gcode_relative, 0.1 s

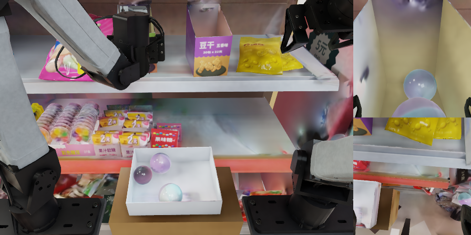R 201 -259 146, 58 7 -81, 13 -99 0, 97. L 413 98 76, 99 11 -9, 11 -99 -1, 94. Camera -237 2 306, 80 -2 -60, -2 -100 0

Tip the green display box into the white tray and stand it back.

T1 G91 G1 X0.0 Y0.0 Z0.0 A0.0 B0.0 C0.0 S98.2
T2 G91 G1 X-7.3 Y-1.1 Z7.6 A-0.3 B1.0 C-0.5 S88.2
